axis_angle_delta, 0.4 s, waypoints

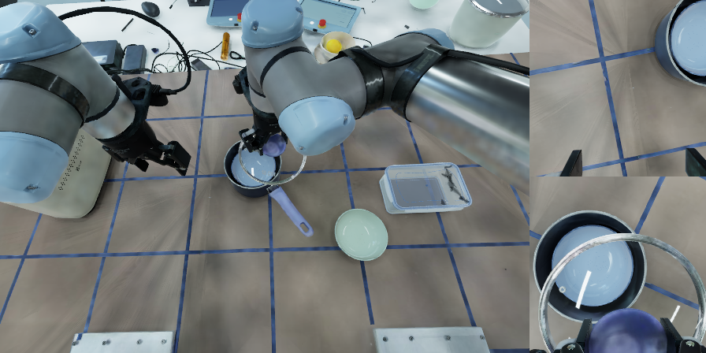R 528 -13 205, 5 2 -100, 43 -90 0, 62. L 455 221 240, -1 -4 -100, -17 -99 4, 87. Camera 223 -14 696, 42 4 -91, -2 -100 -5

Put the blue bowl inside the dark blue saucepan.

right position: 2.3 6.2 -4.7; rotation: 0.50 -0.87 0.00 2.6; gripper: 2.1
left position: 0.0 0.0 0.0; gripper: 8.8
